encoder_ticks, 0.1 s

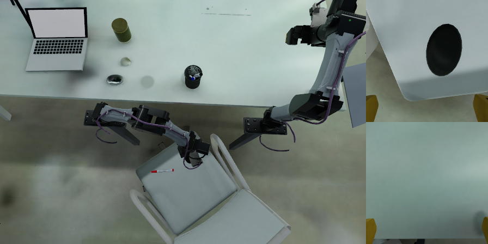R joints -14 78 98 -84 -7 -12, 277 -449 314, 46 1 -89, 0 -100 -1, 93. L joints -104 150 93 -26 0 52, -115 -45 -153, -3 -12 -99, -40 91 -9, 85. Camera -273 -3 1028, 26 1 -97, 5 -100 0
1891,2937,3166,1098,1972,1913,93,862,3753,3101,1756,2050,2639,85

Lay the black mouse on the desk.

1891,2937,3166,1098,1972,1913,93,845,3811,3160,1690,2048,2659,84
